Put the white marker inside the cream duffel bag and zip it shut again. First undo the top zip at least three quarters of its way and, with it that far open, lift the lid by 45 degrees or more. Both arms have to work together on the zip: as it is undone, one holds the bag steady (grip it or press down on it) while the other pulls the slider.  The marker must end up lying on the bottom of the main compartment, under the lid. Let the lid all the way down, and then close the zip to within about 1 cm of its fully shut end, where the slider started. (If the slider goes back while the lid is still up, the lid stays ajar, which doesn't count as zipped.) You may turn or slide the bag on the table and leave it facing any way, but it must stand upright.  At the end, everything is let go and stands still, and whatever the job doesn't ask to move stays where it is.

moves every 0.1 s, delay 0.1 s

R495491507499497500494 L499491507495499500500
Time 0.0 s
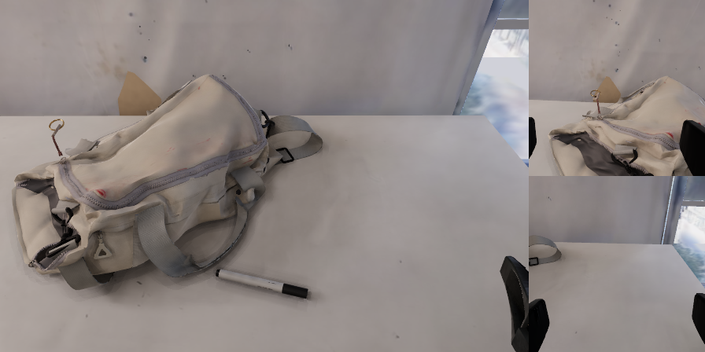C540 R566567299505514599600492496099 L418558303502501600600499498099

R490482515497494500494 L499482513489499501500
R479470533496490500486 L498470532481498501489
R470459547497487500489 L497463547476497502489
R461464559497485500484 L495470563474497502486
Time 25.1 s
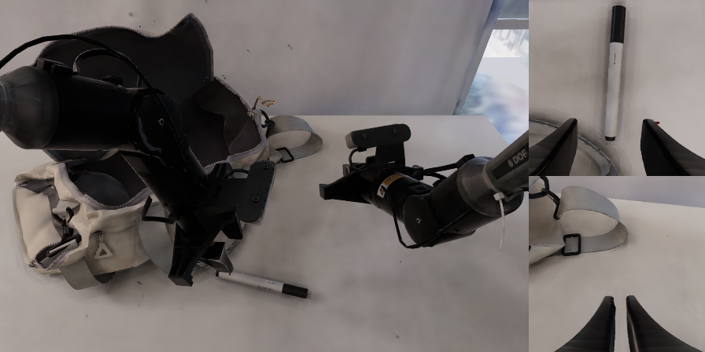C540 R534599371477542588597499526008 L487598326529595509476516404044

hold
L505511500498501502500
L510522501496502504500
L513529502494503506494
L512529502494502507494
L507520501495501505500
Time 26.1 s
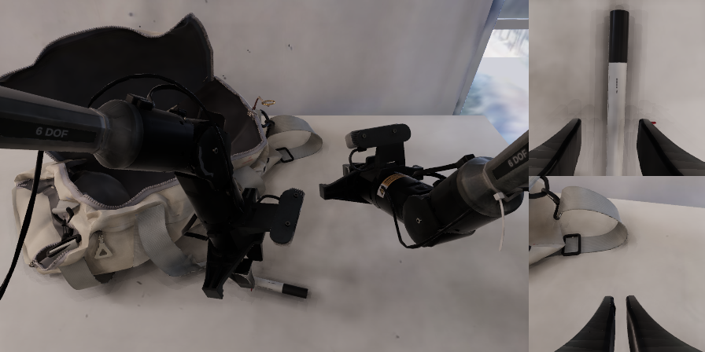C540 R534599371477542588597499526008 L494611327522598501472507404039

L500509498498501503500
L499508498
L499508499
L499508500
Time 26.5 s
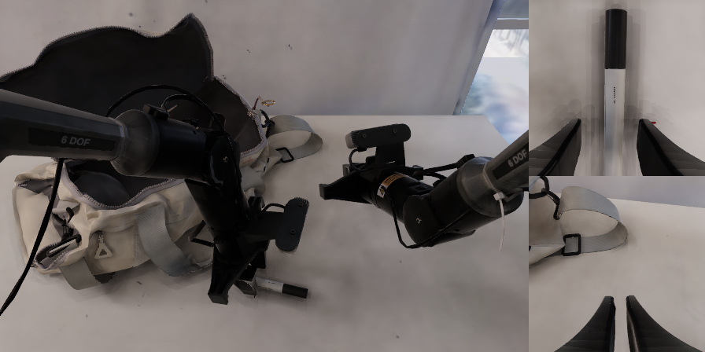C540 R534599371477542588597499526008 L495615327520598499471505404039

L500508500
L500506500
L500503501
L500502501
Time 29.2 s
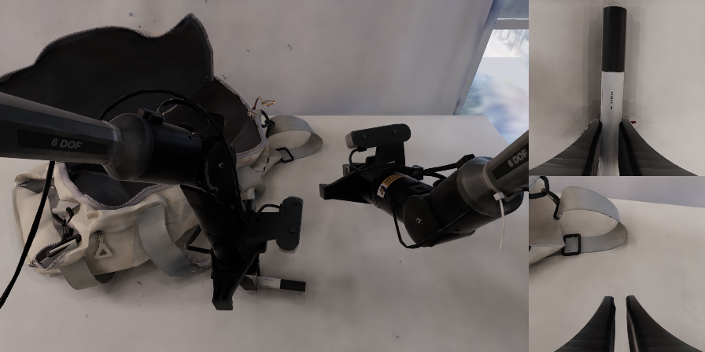C540 R534599371477542588597499526008 L494615325520598500483503401012

L499425511506458484490
L495433514506458484490
L492439518506458484490
L490450522503458484490
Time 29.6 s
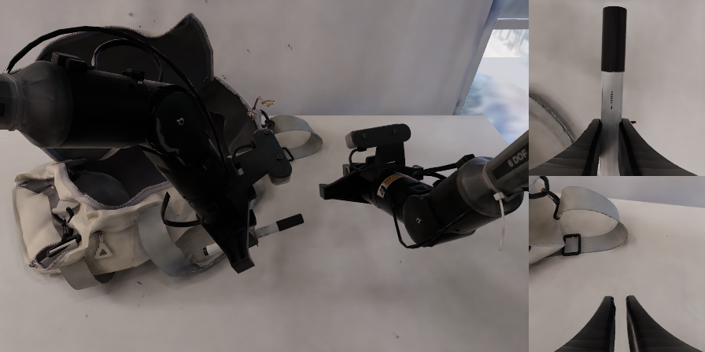C540 R534599371477542588597499526008 L493594329530594517530508405012

L488458525501458485490
R489500494499497500500 L486466528500458485490
R478500489499494500500 L485468533500457484490
R460500481499490500500 L482472538500457484490
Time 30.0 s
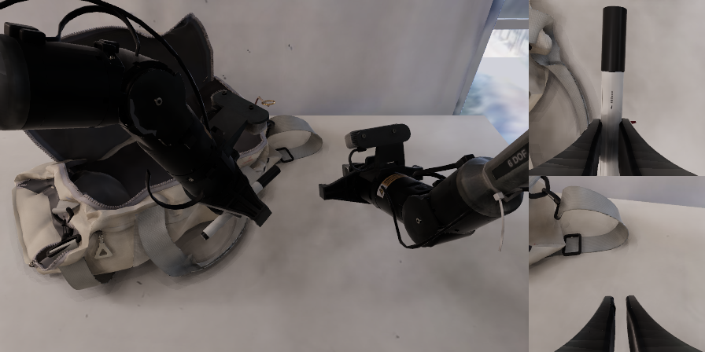C540 R533599371476542588596499527008 L489585336528590532574501433012

R446500474499487500500 L481475541500457484490
R439500470500484500500 L479481543499458484490
R439499468500484500500 L478485543498458485490
R447498472500486500500 L477487543498458485490
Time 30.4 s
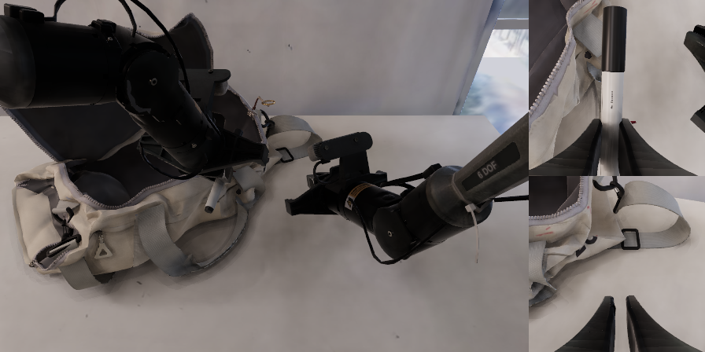C540 R515599364464542583591499541008 L483582349522588542596487475012

R453498474500488500500 L476487542498458486490
R466498481500491500500 L475487541498458486490
R475498486500493500500 L474487540497458486490
R486498493500496500500 L476487536498462487490
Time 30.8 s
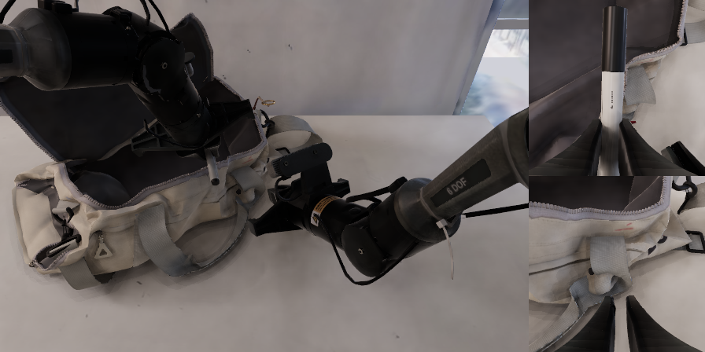C540 R500599357453542578585499552008 L476582362513587547594474522012

R494498497 L478487531498466489490
R498499498 L484486523499475492490
R498500498 L488486516500482494490
R498500498 L492485509501490496490
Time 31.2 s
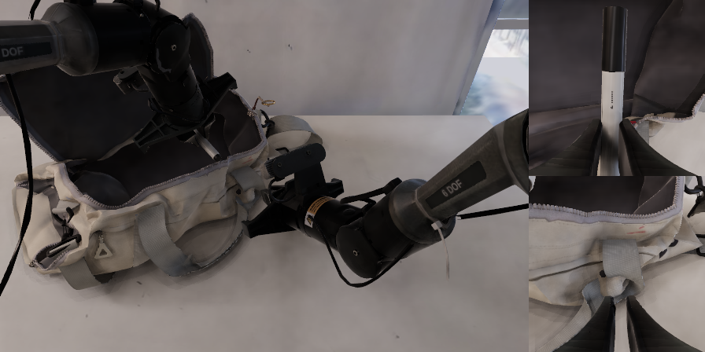C540 R499599356451541577584499554008 L471583372504588546577468555012

R498500498 L494485504502495498490
R499500498 L496485502502498498490
L496485502
L497485502
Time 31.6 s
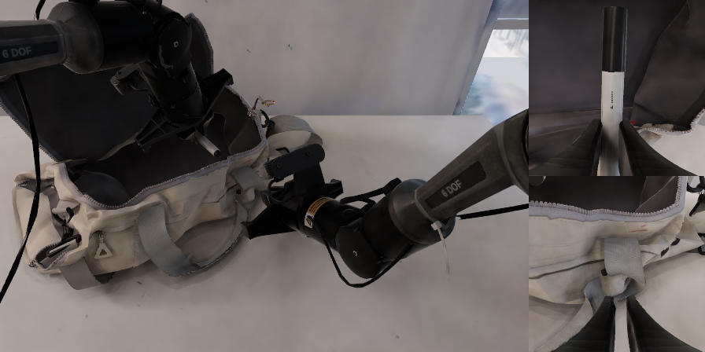C540 R498599356451542577584499554008 L470583373503589546573467559012

L497485502
L498486501
L499488500
L500492500
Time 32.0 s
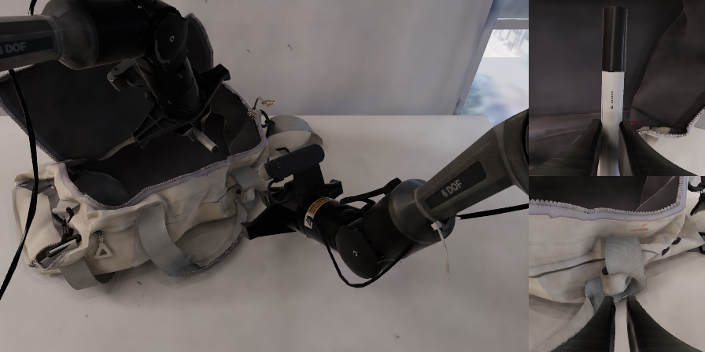C540 R498599356451542576584499554008 L469581373503588547573466560012

L501496500
hold
hold
hold
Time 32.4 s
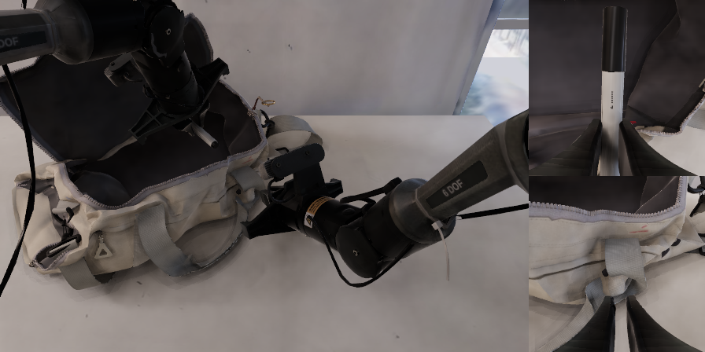C540 R498599356451542576584499554008 L469579373504588548572465559012

hold
R494503510503504502500 L499512505499500501490
R487505521507507504500 L498524511498499501490
R483507530510510506500 L497535516497498502490
R484508534512511506500 L496542518496498502490
R485509534513511506500 L497542517497498502490
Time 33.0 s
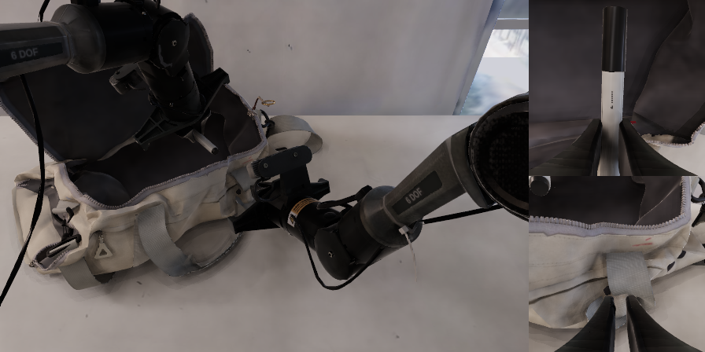C540 R493601362454535582587500549008 L468586376502589545572468561012

R485510533513512506500 L497541516497498501490
R491513525509509504500 L496540515
R496515516505506502500 L495541514498499501490
R501515509503503500500 L493537514498498500490
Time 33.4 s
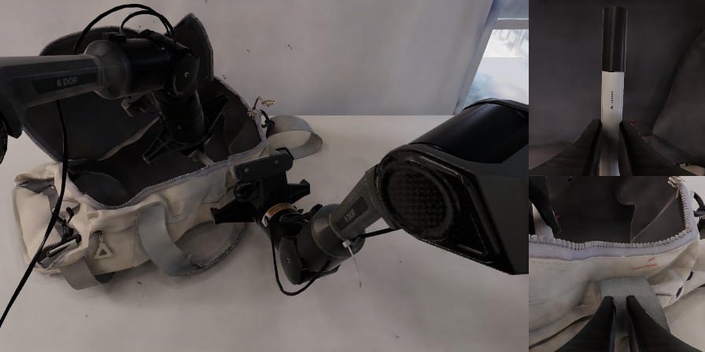C540 R488604370460523589591500541008 L467597380499591541572472563012

R502514506 L492532514498497500490
R503515504 L492526513
R503515502 L495517509
R504515501 L496515508499499500490
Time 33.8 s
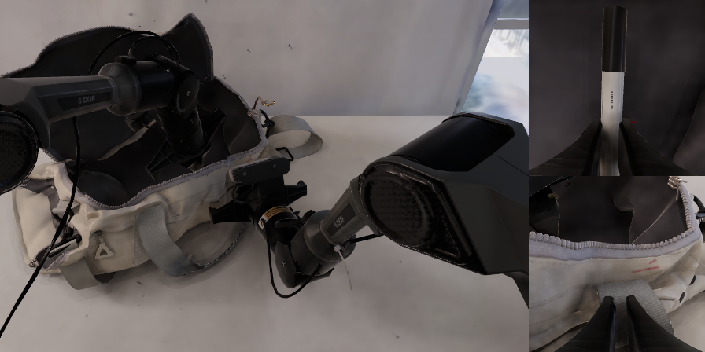C540 R487605373461518590592500539008 L464607384498592539570473566012

R504515500497501498500 L494518507
R504515500497501498500 L493521505497499501490
R504516500497501498500 L492522502496498501490
R504516500497501498500 L494519501496498501490
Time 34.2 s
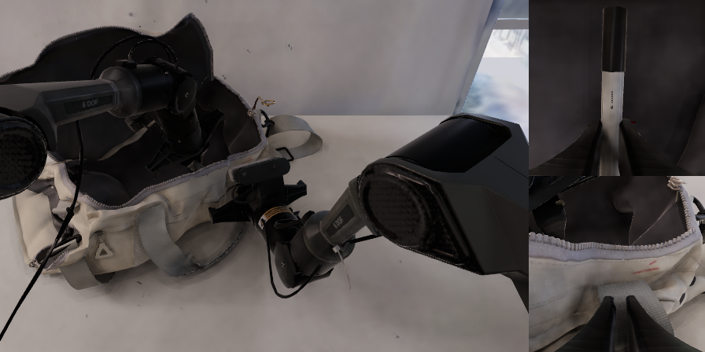C540 R487605373461517591592500539008 L463610387498592540569473567012

R504515500497501498500 L495514502497499500490
R504514499497501498500 L495511503
R503513498497500497500 L495511503
R502513498497500498500 L497509501
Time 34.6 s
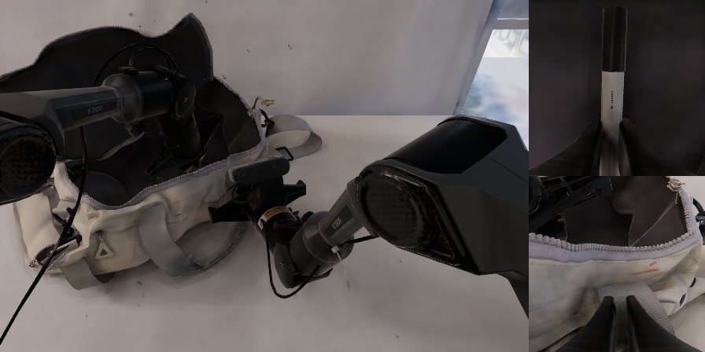C540 R487605373461516591592500539008 L461613388498593538569474568012

R502512498497500498500 L498508500
R502510498498500498500 L499506499499499501519
R502510498497500498500 L500506499499499501519
R502510498497500498500 L500506499499499501514
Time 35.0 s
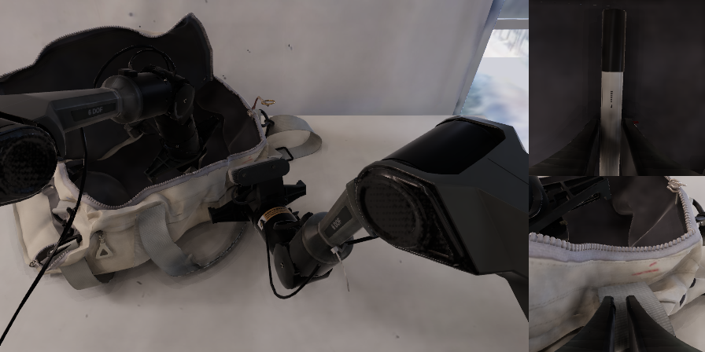C540 R487605373461516591592499539008 L461613388498593537569474568016

R502510498497500498500 L499507498
R502509498497500498500 L499506498
R502509498498500498500 L500504499
R502509498498500498500 L500503499
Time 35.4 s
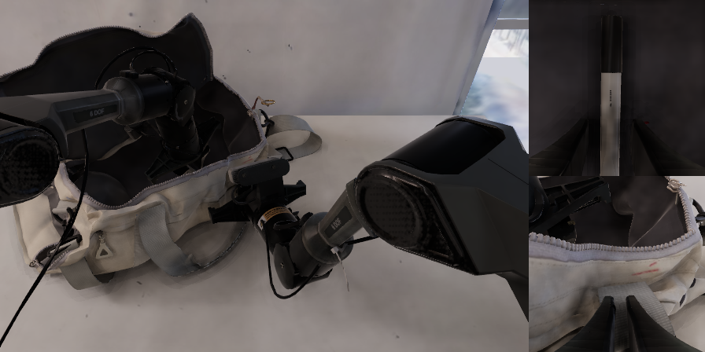C540 R487605373461516591592499539008 L461614388497593537568475569029

R502508498
R502508498
R502508498
R502508498
R502508498
R502508498
R502508498
R502508498
R502508498
R502508498
R502508498
R502508498
R502508498 L501487495501502500500
R502508498 L503474490502503500500
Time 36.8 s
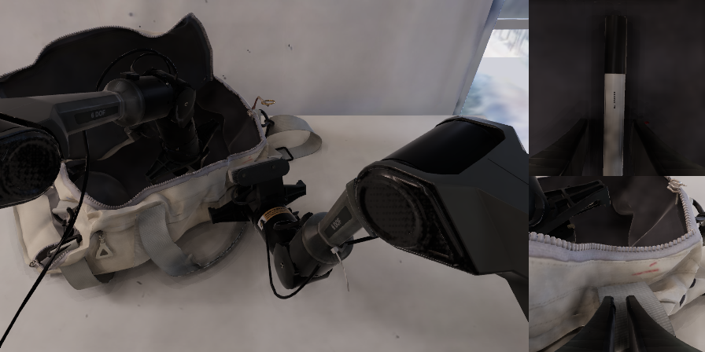C540 R487605373461516591592499539008 L460615388496593536568476569029

R502508498 L505453482505505500500
R502508498 L508437478508507500500
R502508498 L505429476509509499500
R502508498 L501426476509510499500
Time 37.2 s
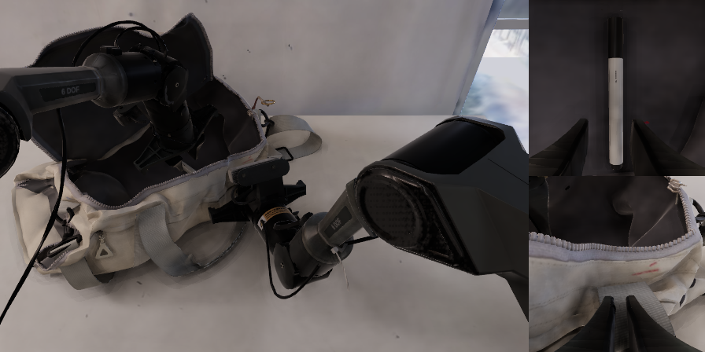C540 R487605373461516591592499539008 L461604383497592539570474567029

R502508498 L491426477508511499489
R502508498 L483427475507511499489
R502508498 L475428474505511498485
R502508498 L470429473504510498490
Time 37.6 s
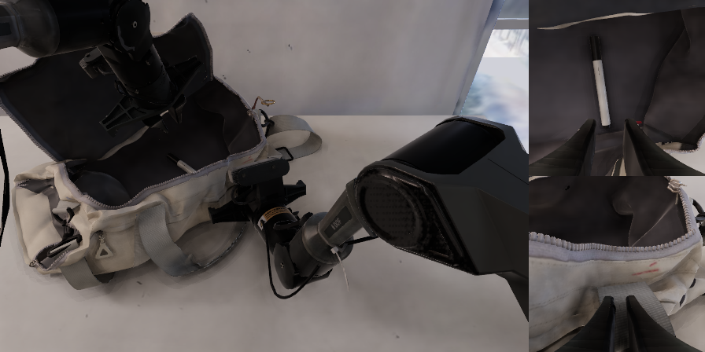C540 R487605373461516591592499539008 L458575375504587549577467554017

R502508498 L463432480504509499486
R502508498 L458435486505509500491
R502508498 L449443503507504502500
R502508498 L443449516510498503500
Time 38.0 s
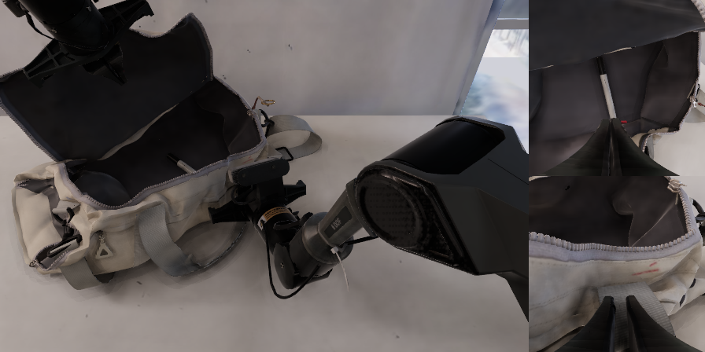C540 R487605373461516591592499539008 L445554370509585552581464546000

R502508498 L439463528511494504500
R502508498 L437475535510493505500
R502508498 L441504542504493504500
R502508498 L446526545499492502500
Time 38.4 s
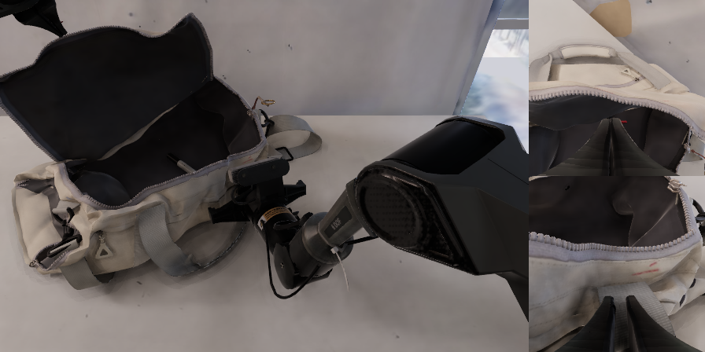C540 R487605373461516591592499539008 L425541379501579562580462547000

R502508498 L459541538494494501500
R502508498 L470547529492495500500
R502508498 L490538509492499500500
R502508498 L504527495493502499500
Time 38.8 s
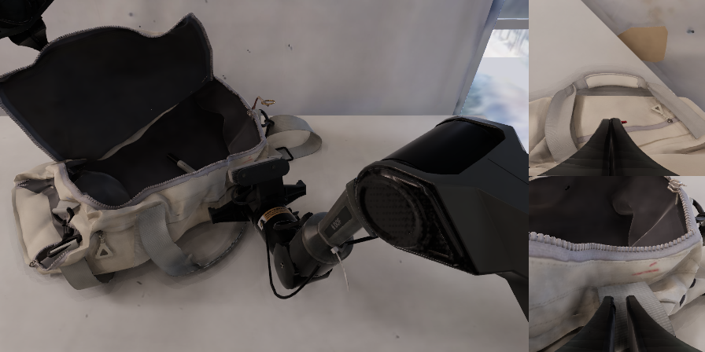C540 R487605373461516591592499539008 L412555390495583556576467556000

R502508498 L516510482495504499500
R502508498 L523500476496505500500
R502508498 L532492471499510501500
R502508498 L537490468501513502500
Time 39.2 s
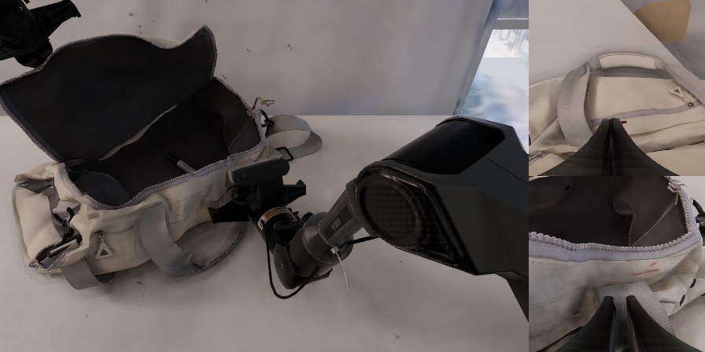C540 R487605373461516591592499539008 L415560384496587549578471556000

R502508498 L539494466503520505500
R502508498 L541497467505526509500
R502508498 L542503469506531512500
R502508498 L542507471507534513500
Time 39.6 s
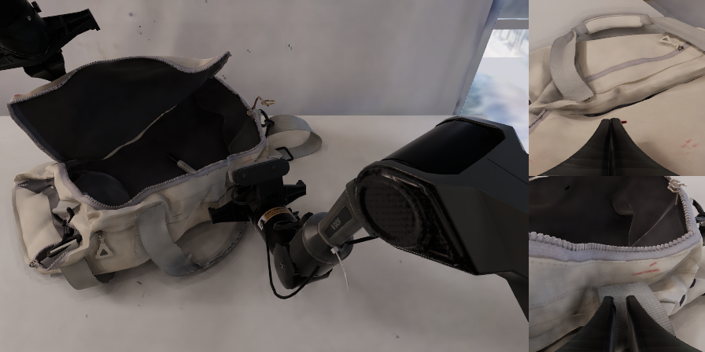C540 R487605373461516591592499539008 L427559372501587549590477538000

R502508498 L541513473508535514500
R502508498 L540518475508536514500
R502508498 L544515485509537515514
R502508498 L548510495510538516509
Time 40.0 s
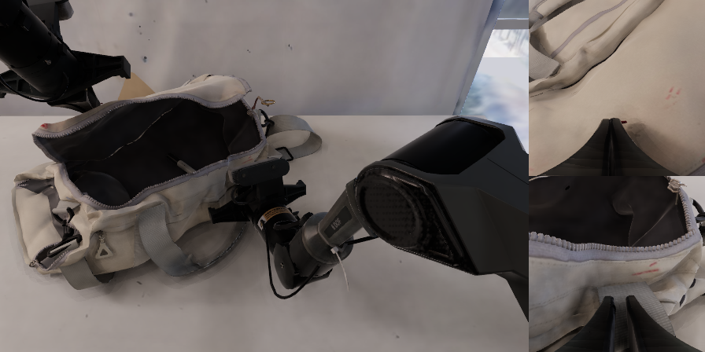C540 R487605373461516591592499539008 L440565362508585551600491499002

R502508498 L552501506512538516517
R502508498 L554496513512538516511
R502508498 L555496518511538517519
R502508498 L556494520511538518513
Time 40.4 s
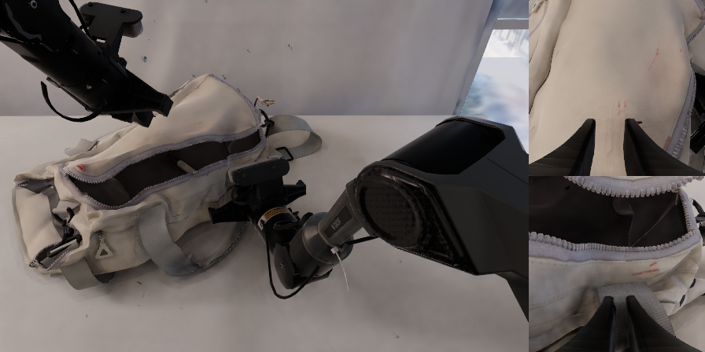C540 R487605373461516591592499539008 L456567362516583554590510458024

R502508498 L555495522512538518517
R502508498 L552497522512538518512
R502508498 L548502525513536520506
R502508498 L545504528514535520500
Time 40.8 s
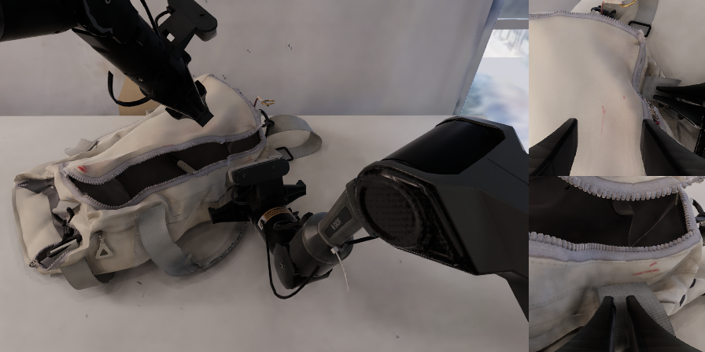C540 R487605373461516591592499539008 L474566369523580556560533427044

R502508498 L543506531515534521500
R502508498 L540507533516534521500
R502508498 L535507530515531519500
R502508498 L531506527513527517500
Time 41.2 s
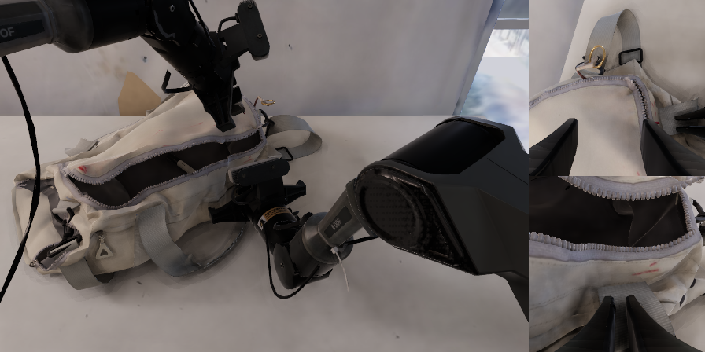C540 R487605373461516591592499539008 L488569380528576558520555419044

R502508498 L523504519510520512500
R502508498 L518502513507515508500
R502508498 L512500506504508504500
R502508498 L508498502502504501500
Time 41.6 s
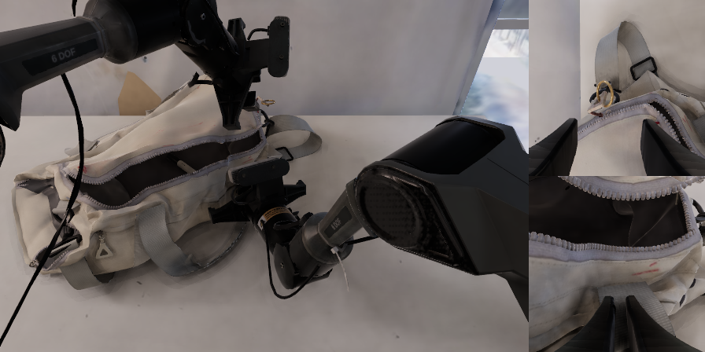C540 R487605373461516591592499539008 L495571386530574560493564423044

R502508498 L506498500
R502508498 L504497500
R502508498 L504497500
R502508498 L503498500
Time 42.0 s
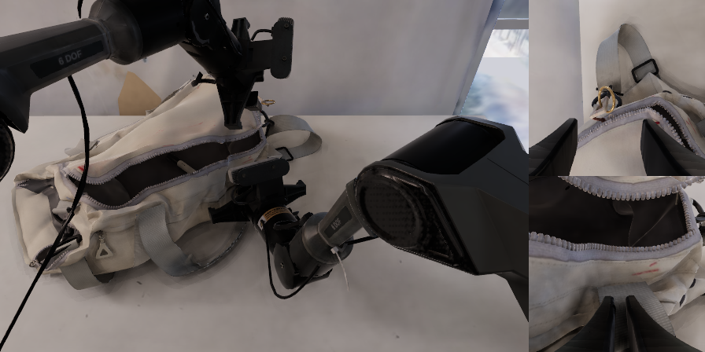C540 R487605373461516591592499539008 L495571387530574560492565424044

R502508498 L503499500
R502508498 L503499500
R502508498 L502499500
R502508498
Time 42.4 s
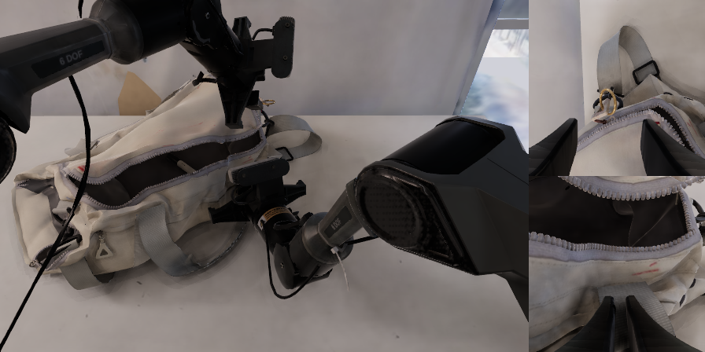C540 R487605373461516591592499539008 L496571387531574560491565424044

R502508498
R502508498
R502508498
R502508498 L504507507
R502508498 L507515514
R502508498 L507515513
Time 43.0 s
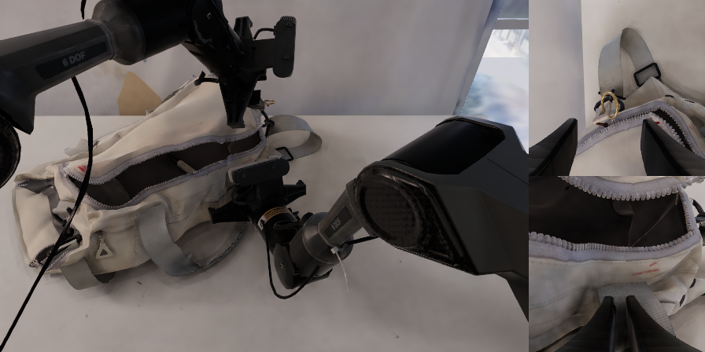C540 R487605373461516591592499539008 L497571388531573560492565425044

R502508498 L506516511
R502508498 L505514510
R502508498 L505511510
R502508498 L504510508
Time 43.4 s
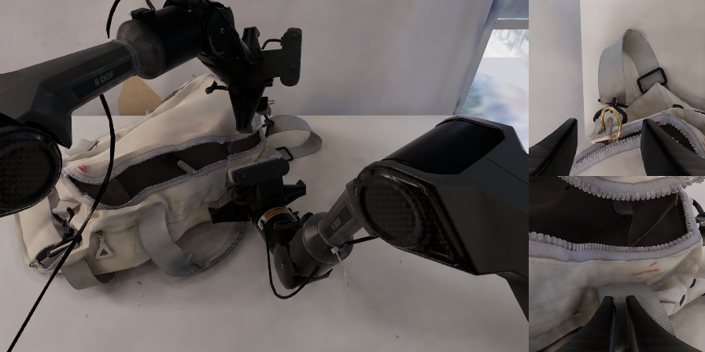C540 R487605373461516591592499539008 L499576392531573560492565425044

R502508498 L503509506
R502508498 L502508505
R502508498 L502507505
R502508498 L502507505
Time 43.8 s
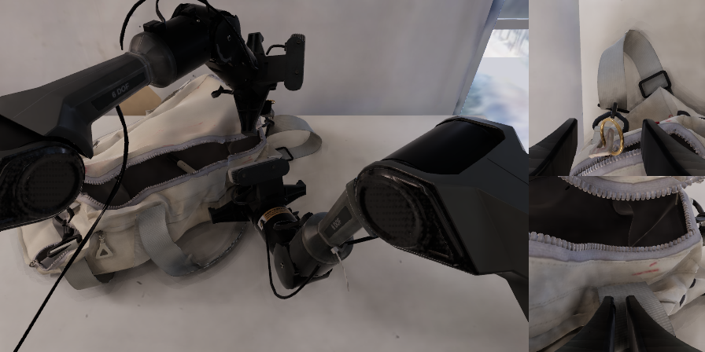C540 R487605373461516591592499539008 L501579394531573560492565425044

R502508498 L502507504
R502508498 L501507503
R502508498 L500505502
R502508498 L500502501
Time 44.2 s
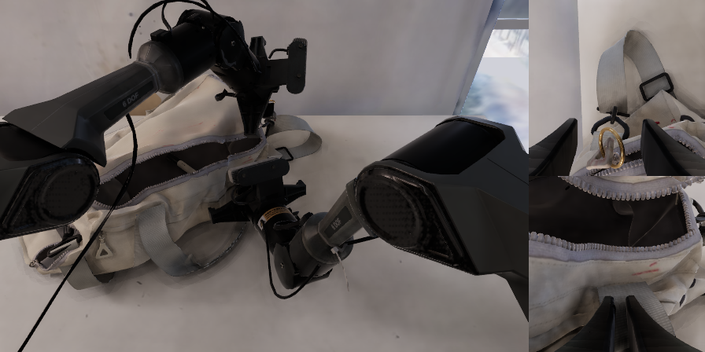C540 R487605373461516591592499539008 L502581396531573560492565425044

R502508498 L499501500499500500460
R502508498 L499500499499500500460
R502508498 L499501500499500500471
R502508498 L498501500499499500491
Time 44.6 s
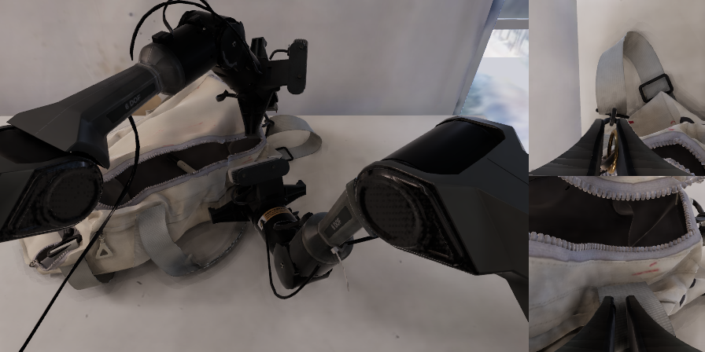C540 R487605373461516591592499539008 L502581396532574560492565424009

R502508498
R502508498
R502508498
R502508498
R502508498
R502508498
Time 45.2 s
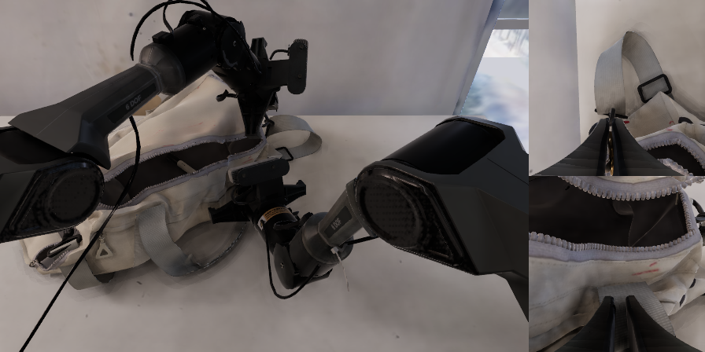C540 R487605373461516591592499539008 L502582396532574559492564424003

R502508498
R502508498
R502508498
R502508498
R502508498
R502508498
R502508498
R502508498
R502508498
R502508498
R502508498 L502500497497495496498
R502508498 L504501495493489492498
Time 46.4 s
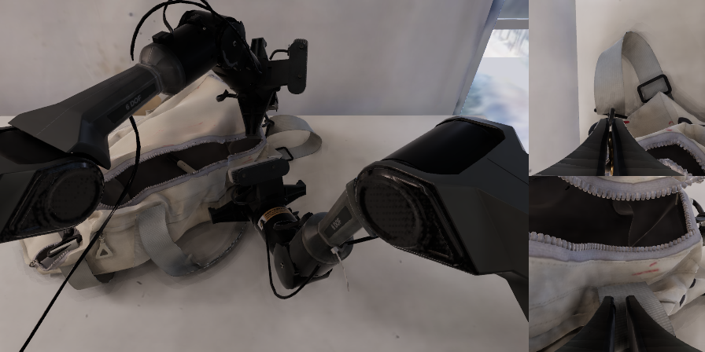C540 R487605373461516591592499539008 L502582396532574559493564424003

R502508498 L505502491488481485498
R502508498 L508501487485475480498
R502508498 L511501485483471477498
R502508498 L512500483482470476498
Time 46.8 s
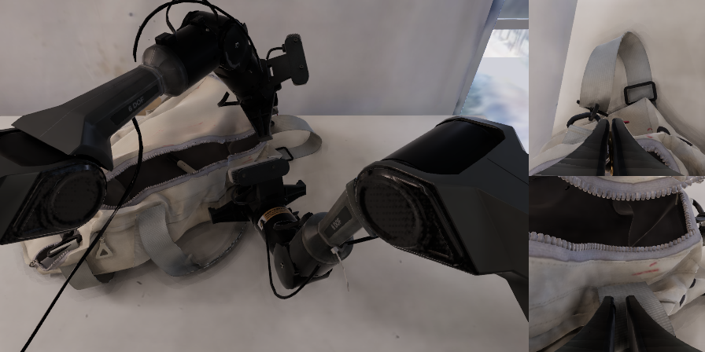C540 R487605373461516591592499539008 L502584394530577556520553417003

R502508498 L511499483483469476498
R502508498 L510499483484468476498
R502508498 L508500483484468475498
R502508498 L507500485485468475498
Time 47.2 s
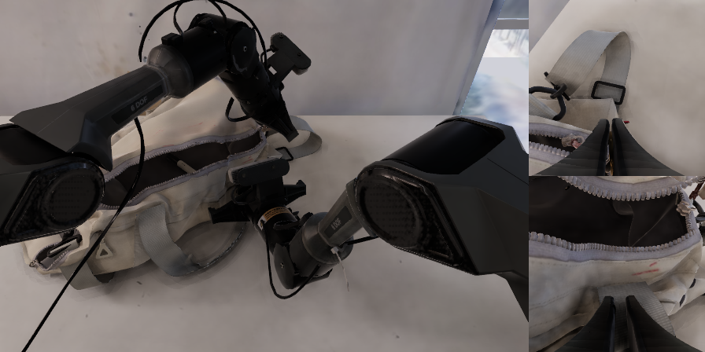C540 R487605373461516591592499539008 L503586388528582550560526424003

R502508498 L497498484486472482498
R502508498 L489496480486476488498
R502508498 L476492479489486496498
R502508498 L466490480492493502498
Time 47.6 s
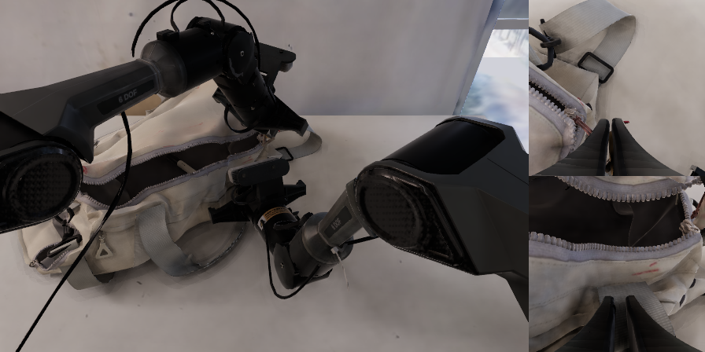C540 R487605373461516591592499539008 L500588382526585545583504445003

R502508498 L463484478496498503498
R502508498 L464478475498499502498
R502508498 L472473469502501500498
R502508498 L481470465505502498498
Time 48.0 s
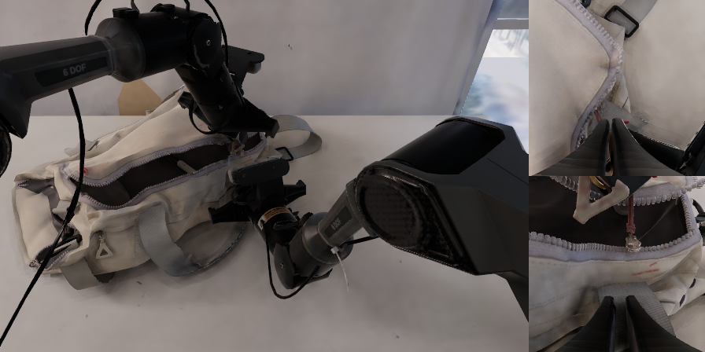C540 R487605373461516591592499539008 L487586374520590539586503450003

R502508498 L484470463507502496498
R502508498 L484470464508502495498
R502508498 L480474467508501495498
R502508498 L476478468508500496498
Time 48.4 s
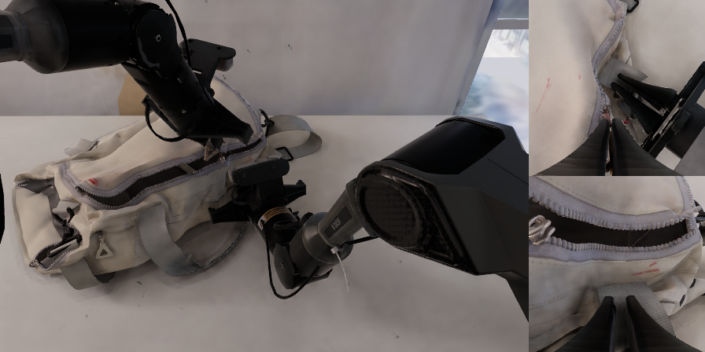C540 R487605373461516591592499539008 L479579361521588543586503450003

R502508498 L471481472508498496498
R502508498 L467484474508496496498
R502508498 L463486477508495496498
R502508498 L462487478508495496498
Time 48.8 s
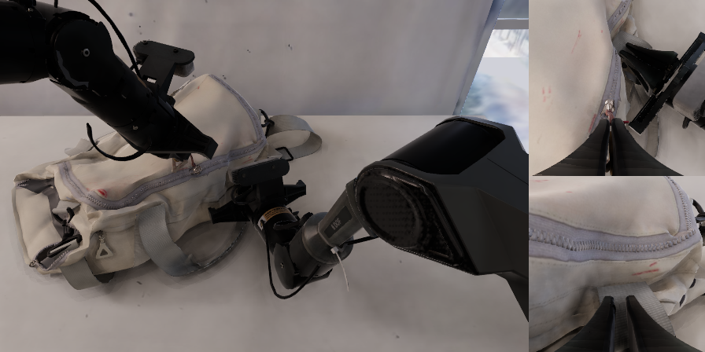C540 R487605373461516591592499539008 L469575350523585548587504452003

R502508498 L462489478508494497498
R502508498 L462491477507493497498
R502508498 L461492479507492497498
R502508498 L459492481506491498499
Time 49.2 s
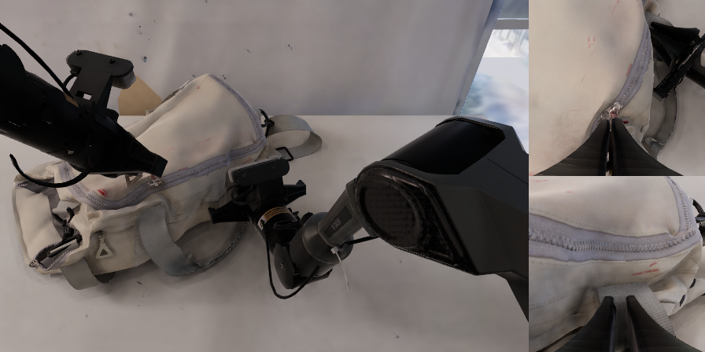C540 R487605373461516591592499539008 L455573341521582554591504459003

R502508498 L456491492505489498499
R502508498 L454491502504487499499
R502508498 L457494517503486500499
R502508498 L461497526503487500499
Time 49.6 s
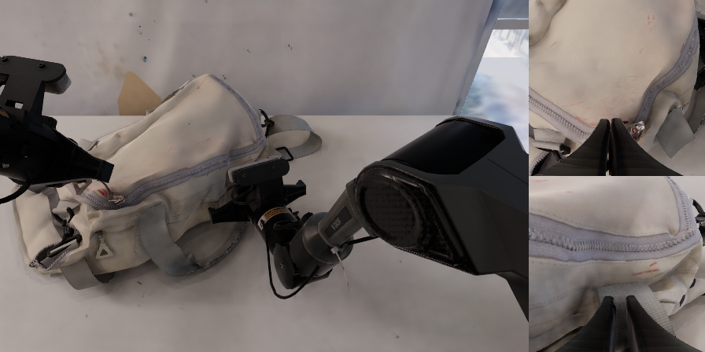C540 R487605373461516591592499539008 L441572338514580558596504472002

R502508498 L464499535503488500499
R502508498 L466499541503488500499
R502508498 L469500546504490500499
R502508498 L472501547504491500499
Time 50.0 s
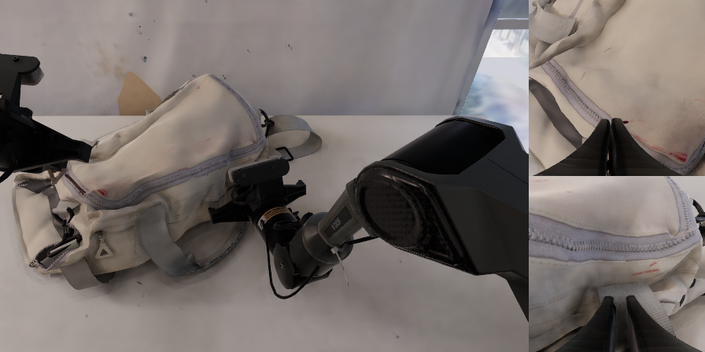C540 R487605373461516591592499539008 L429574346505581559599504486002

R502508498 L473502548505492500499
R502508498 L473503549505493500499
R502508498 L473502550505493500499
R502508498 L472502550504494501499
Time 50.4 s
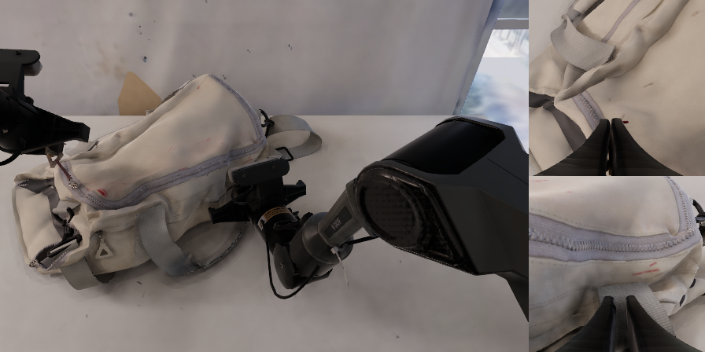C540 R487605373461516591592499539008 L421578360500581559600504495002

R502508498 L472500549504494501499
R502508498 L472500549504494501499
R502508498 L474498543504495500499
R502508498 L476497537503495500499
